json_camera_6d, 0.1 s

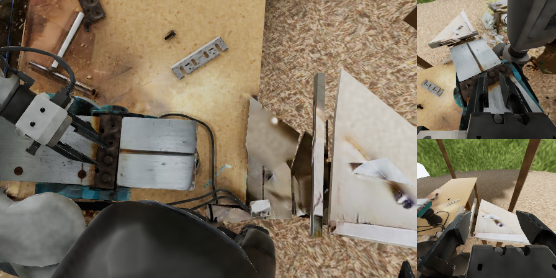R 281 161 511, 4 -91 42, 100 6 3, 80. L -158 19 598, 74 53 41, -52 84 -15, 20. Camera 761, 0 -16 -99
{"right": {"position": [0.281, 0.161, 0.511], "rotation": [0.051, -0.413, -0.909, 0.998, 0.060, 0.029], "gripper": 0.080}, "left": {"position": [-0.158, 0.019, 0.598], "rotation": [0.426, 0.102, -0.899, -0.519, 0.842, -0.150], "gripper": 0.020}}

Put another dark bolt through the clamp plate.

{"right": {"position": [0.281, 0.161, 0.511], "rotation": [0.051, -0.414, -0.909, 0.998, 0.060, 0.029], "gripper": 0.080}, "left": {"position": [-0.144, -0.025, 0.598], "rotation": [0.473, 0.053, -0.880, -0.414, 0.894, -0.169], "gripper": 0.021}}
